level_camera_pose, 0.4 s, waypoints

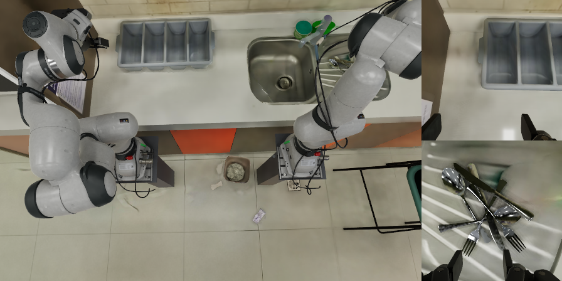R 792 1071 702, -4 99 12, 94 -1 35, 50. L -475 860 626, -1 89 45, 100 -1 4, 89. Camera 1241, -1 96 26, 100 1 0
R698768425496599512594499535050 L381715407499589545600499504089

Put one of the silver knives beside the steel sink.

R707779435495600504569500572038
